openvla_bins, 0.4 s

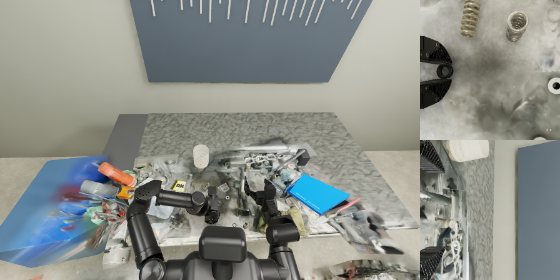R 263 234 1115, -14 -53 84, 99 -7 12, 105. L 7 488 1149, -3 67 74, 100 2 3, 23. Camera 1199, 3 -67 -74

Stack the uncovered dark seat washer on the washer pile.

126 129 127 129 127 117 255 128 128 128 128 128 128 101
